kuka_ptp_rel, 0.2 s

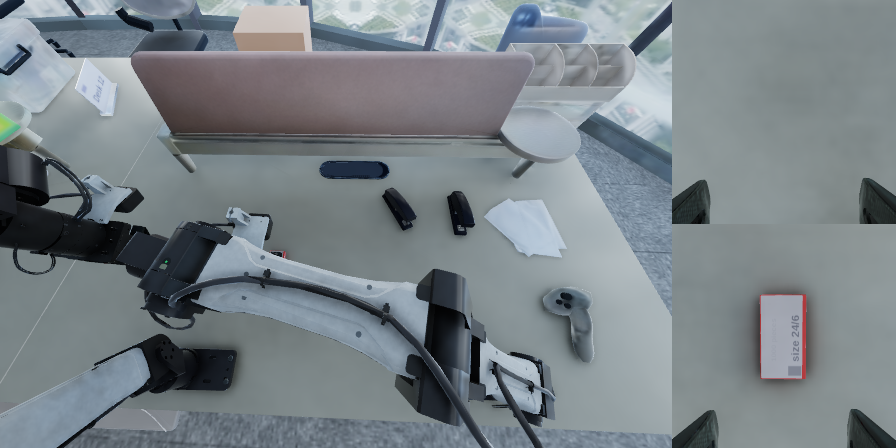R joints 75 139 135 -79 20 74, 185 156 109, 36 3 -93, -1 -100 -3, 59. L joints 27 71 58 -68 6 31, 208 395 143, 19 -2 -98, -9 -100 1, 70. Camera 61 -2 554, 45 2 -89, 3 -100 -1

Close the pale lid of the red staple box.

END
